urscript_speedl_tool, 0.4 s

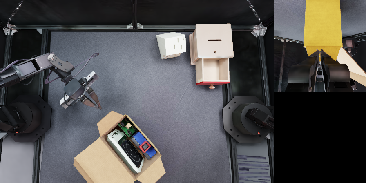R 105 647 -224, -54 60 59, -73 1 -68, 0. L -134 674 41, 60 48 -64, 72 3 70, 0. Camera 857, 0 99 14, 100 0 0

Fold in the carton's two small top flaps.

speedl(in_tool([0.005, 0.001, 0.022, 0.01, -0.06, -0.01]), a=5) # right
rq_move(255) # right
speedl(in_tool([0.001, -0.001, 0.001, 0.00, 0.00, 0.00]), a=5) # left
rq_move(255) # left
